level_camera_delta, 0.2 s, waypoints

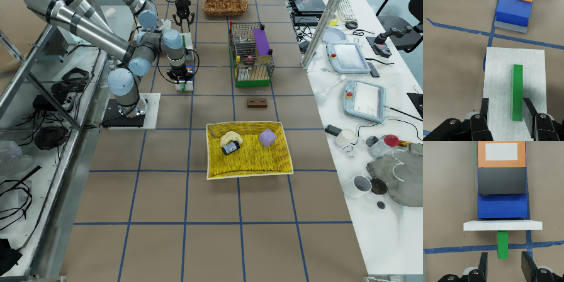R -163 876 882, 1 98 17, 100 0 -5, 41. L -162 834 1284, 8 89 -46, -98 -1 -19, 40. Camera 979, 0 87 50, 100 0 0

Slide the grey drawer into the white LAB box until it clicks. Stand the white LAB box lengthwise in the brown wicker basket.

R500500500500500500499 L480507503499507500499
